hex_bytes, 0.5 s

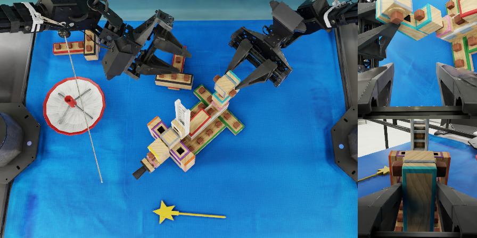R 109 640 293, -73 0 -68, -68 -1 73, 31. L -11 623 323, 84 45 -31, -55 73 -41, 43. Camera 791, -2 95 30, 100 2 0

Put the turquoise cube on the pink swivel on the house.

7D18047FA800800800FFF8008008008008008005F2
